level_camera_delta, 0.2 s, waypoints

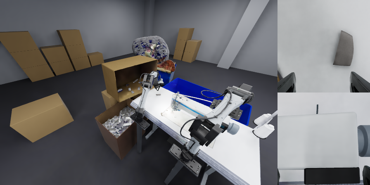R 556 479 426, 35 87 35, 71 0 -71, 98. L 238 698 1033, 26 95 15, 28 7 -96, 65. Camera 792, 0 60 80, 100 0 0

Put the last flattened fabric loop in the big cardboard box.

R500500500 L517507475489520505501
